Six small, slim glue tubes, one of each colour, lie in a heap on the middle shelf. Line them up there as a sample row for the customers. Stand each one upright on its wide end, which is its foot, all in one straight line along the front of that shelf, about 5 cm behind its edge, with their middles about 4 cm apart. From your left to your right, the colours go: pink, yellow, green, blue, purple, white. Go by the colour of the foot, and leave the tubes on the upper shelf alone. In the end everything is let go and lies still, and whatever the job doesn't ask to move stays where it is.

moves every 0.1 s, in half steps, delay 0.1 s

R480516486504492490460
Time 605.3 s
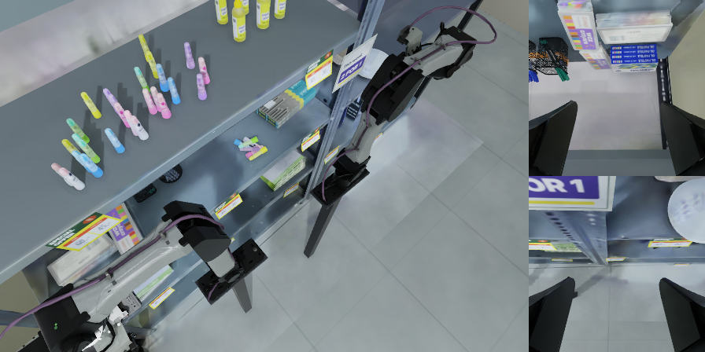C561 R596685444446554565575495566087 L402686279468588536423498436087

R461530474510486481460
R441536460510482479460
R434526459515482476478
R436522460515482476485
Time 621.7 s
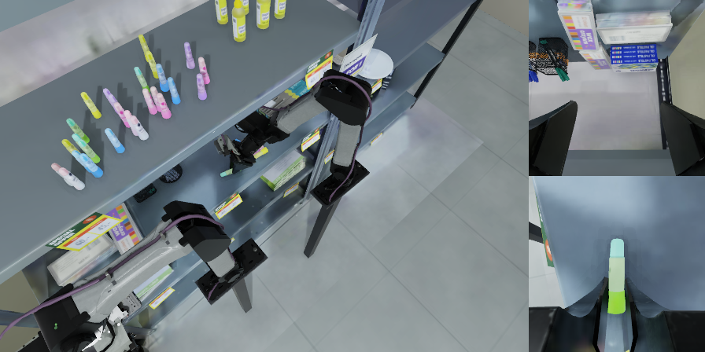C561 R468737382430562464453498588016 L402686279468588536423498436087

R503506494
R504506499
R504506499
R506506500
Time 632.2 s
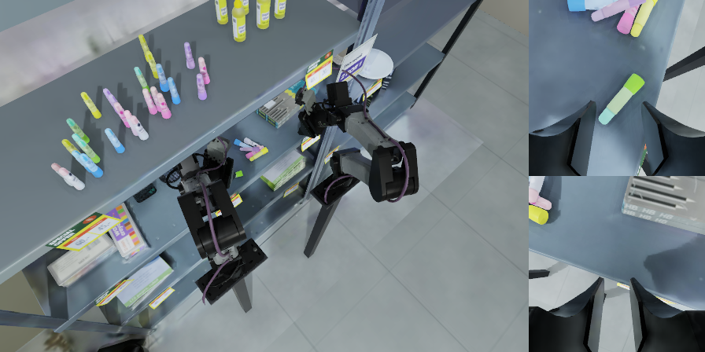C561 R527725420431562537547500588026 L468730380546554570586492450047

L488506530503502520500
L486502531505502518500
L479498530505498515500
L475496529503494514500
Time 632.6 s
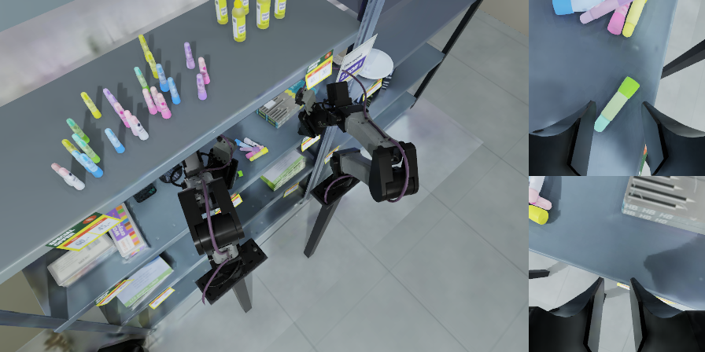C561 R527725420431562537547500588026 L470732380548556568583495445047

L474494527504492513500
L472494526503492511500
L474494525503492511500
L474494525503492511500
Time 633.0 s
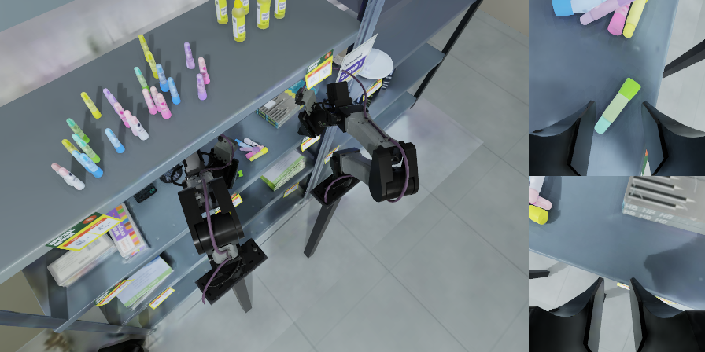C561 R527725420431562537547500588026 L470732381547556568583497445047

L478496520503494508500
L485500513501496504500
L493502504
hold
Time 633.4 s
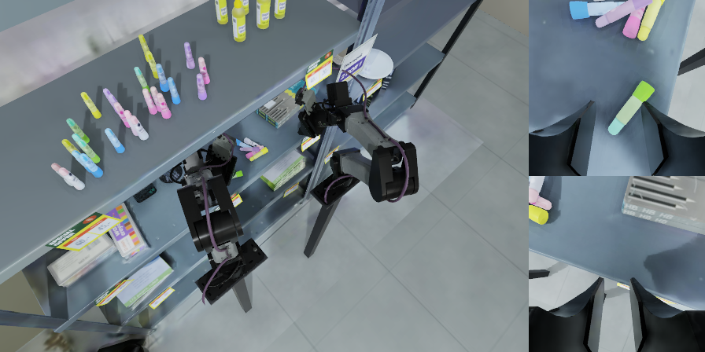C561 R527725420431562537547500588026 L467731383543557570585500447047

hold
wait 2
L513508490501502499509
L524516481501502496509
L522526480501502496506
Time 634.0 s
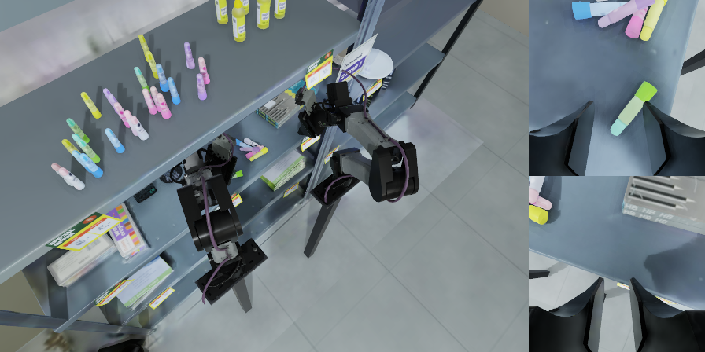C561 R527725420431562537547500588026 L467731384543557570585502447053

L521534478
L514532486
L512536487497498494500
L514536483494498494500
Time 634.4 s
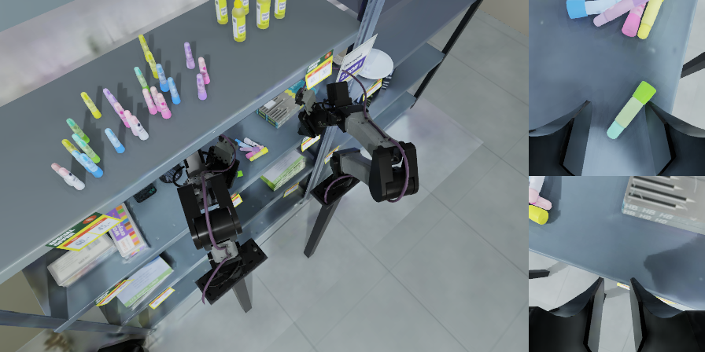C561 R527725420431562537547500588026 L468734383543556571584504447056

L514530483494500494500
L511522486494498494481
L511520483494498494481
L512518481493498493489
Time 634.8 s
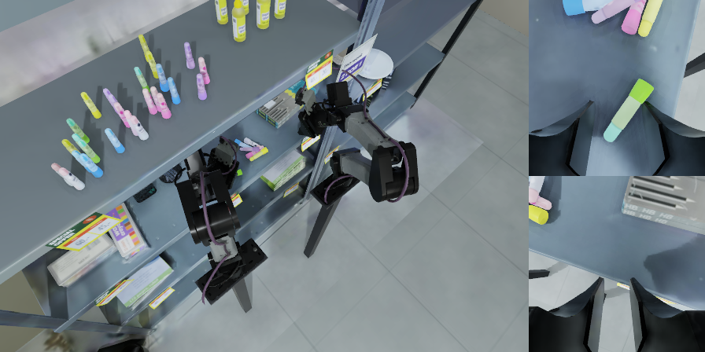C561 R527725420431562537547500588026 L468736384543555572584504446043

L512520479491498494500
L514520477490498493500
L514520477490498493500
L510516481491498494462
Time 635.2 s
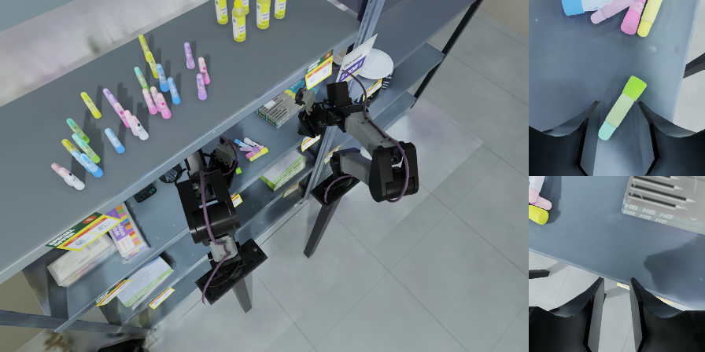C561 R527725420431562537547500588026 L469736383543555571584503447037

L505510489496500496462
L504506493497500497482
L503504494499500499486
L503504494499500499486
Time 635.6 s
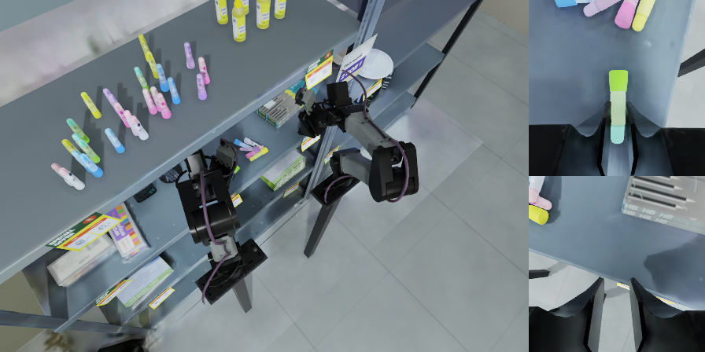C561 R527725420431562537547500588026 L469738382543556571585501447015

L503504494499500499486
L503500494
L503496494
L503488494
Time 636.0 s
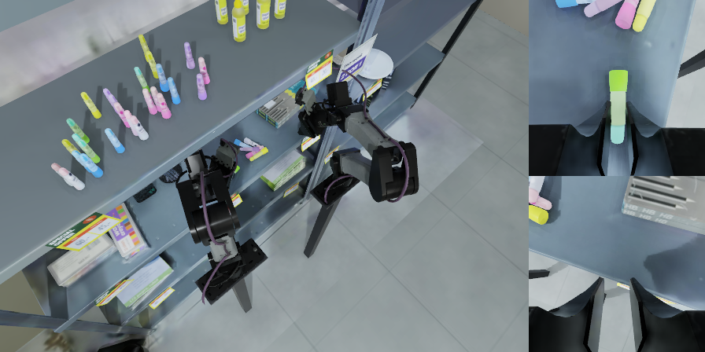C561 R527725420431562537547500588026 L469738382543556571585501447015

L503478494
L503466494
L500454497
L497456506
L495462511
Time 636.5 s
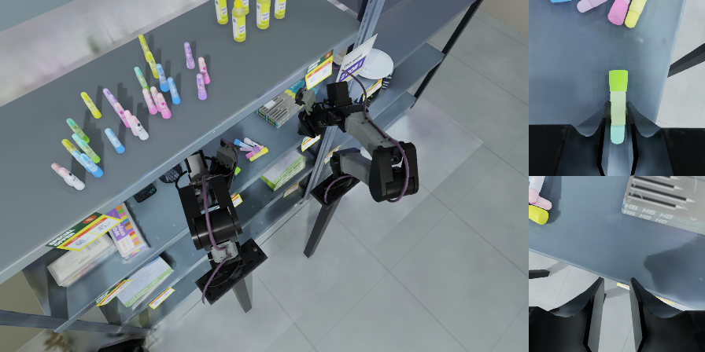C561 R527725420431562537547500588026 L470736380544557569585499447015

L495468514
L493470516
L493468519506502503490
L492466520509502503490
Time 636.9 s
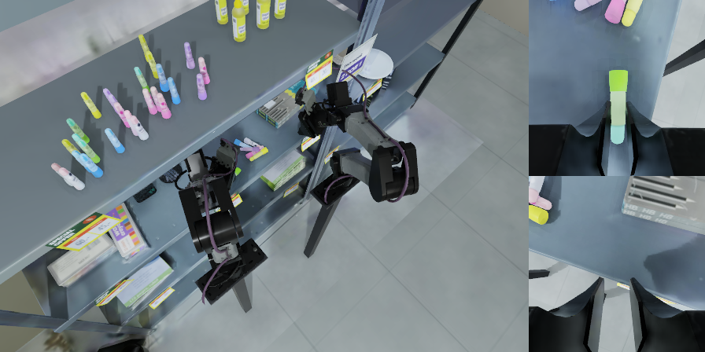C561 R527725420431562537547500588026 L471736379544558568585497447015

L495470517509502503490
L497482509
L501494501
hold
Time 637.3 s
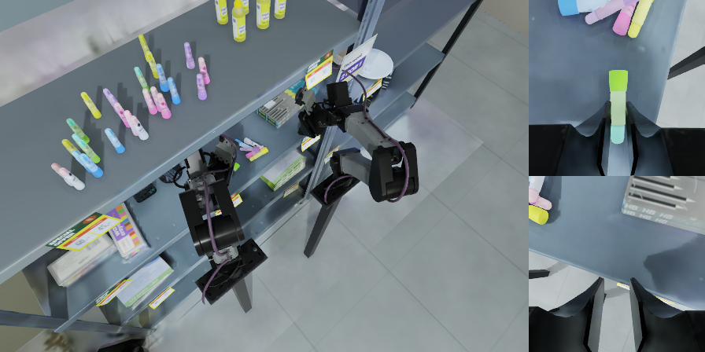C561 R527725420431562537547500588026 L470732381544557570585500447015

hold
L503498503
L503498503
hold
hold
